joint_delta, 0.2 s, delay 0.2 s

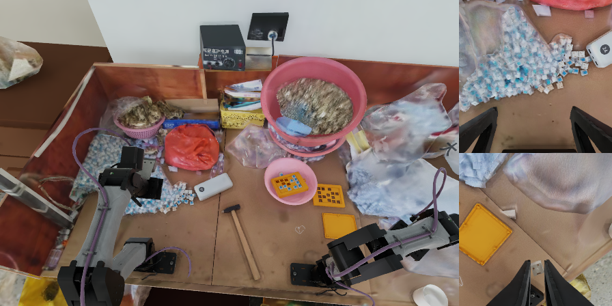R joints -69 73 60 -67 -5 -21, 97 -515 149, 14 -12 -98, -74 -68 -2, 13. L joints 3 57 54 -68 1 3, 204 310 174, 33 0 -94, 0 -100 0, 71. Camera -156 23 981, 55 2 -83, 8 -100 2

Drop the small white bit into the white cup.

R300667631528538647497 L500500500500500500499
